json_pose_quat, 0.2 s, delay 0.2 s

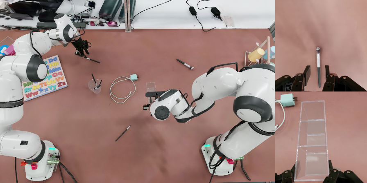R 276 -146 70, 48 1 -88, 5 -100 1, 62. L 699 326 48, -11 -25 -96, 91 -41 0, 35. Camera -167 -20 1220, 43 -2 -90, -3 -100 1
{"right": {"position": [0.276, -0.146, 0.070], "rotation": [0.001, 0.968, 0.025, 0.249], "gripper": 0.062}, "left": {"position": [0.699, 0.326, 0.048], "rotation": [0.076, 0.830, 0.540, -0.116], "gripper": 0.035}}

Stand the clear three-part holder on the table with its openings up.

{"right": {"position": [0.282, -0.136, 0.058], "rotation": [-0.004, 0.966, 0.019, 0.256], "gripper": 0.022}, "left": {"position": [0.699, 0.327, 0.047], "rotation": [0.075, 0.830, 0.540, -0.119]}}
